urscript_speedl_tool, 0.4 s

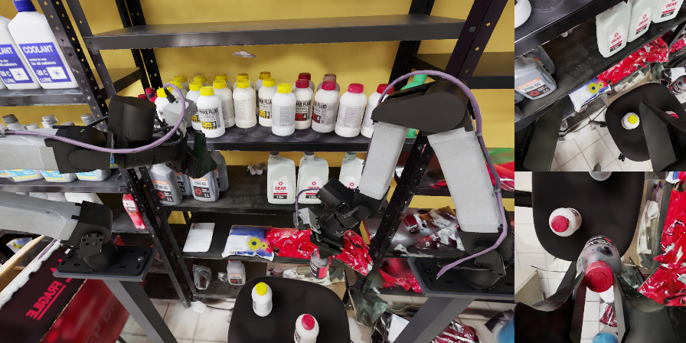R 169 628 432, -51 86 3, 6 0 100, 28. L -153 320 495, 58 35 74, 78 3 -63, 81. Camera 375, -2 59 80, 100 4 0

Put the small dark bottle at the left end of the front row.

speedl(in_tool([0.042, -0.010, -0.054, 0.13, 0.00, -0.23]), a=5) # right
rq_move(255) # right
speedl(in_tool([-0.051, 0.104, -0.007, -0.21, 0.12, 0.05]), a=5) # left
rq_move(19) # left
